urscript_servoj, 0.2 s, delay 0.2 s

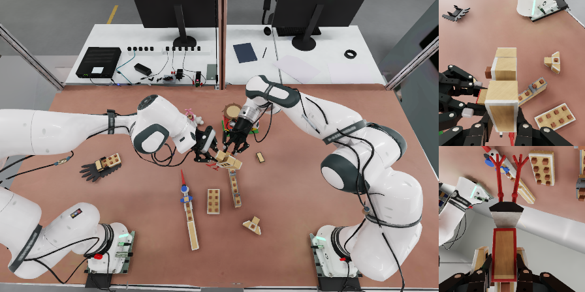R joints 39 35 -10 -89 63 75 19, 337 -26 279, -82 48 -30, -34 -84 -42, 32. L joints 48 29 -103 -132 1 148 64, 311 22 324, -15 -57 -81, -91 39 -11, 32. Camera 1 -1 1046, 44 1 -90, 1 -100 -1
servoj([0.6815, 0.6175, -0.1724, -1.5611, 1.1033, 1.3075, 0.3376]) # right
rq_move(164) # right
servoj([0.8401, 0.5019, -1.7970, -2.3055, 0.0129, 2.5771, 1.1128]) # left
rq_move(164) # left

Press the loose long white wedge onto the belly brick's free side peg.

rq_move(254) # right
servoj([0.8232, 0.4977, -1.7837, -2.2980, 0.0124, 2.5784, 1.1150]) # left
rq_move(254) # left
